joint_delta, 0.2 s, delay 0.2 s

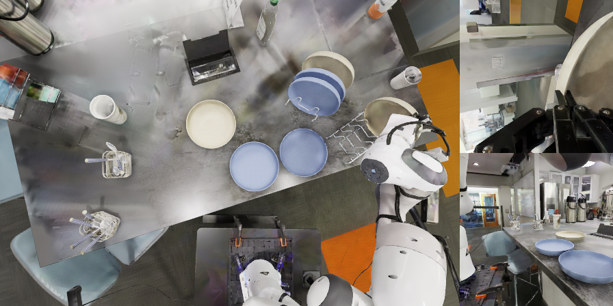R joints -17 19 -22 -101 -103 168 27, 652 -453 279, 54 -73 -41, -22 34 -91, 6. Camera 450 206 988, 10 -6 -99, 2 -100 6

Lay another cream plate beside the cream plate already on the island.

R498424517479768467212494
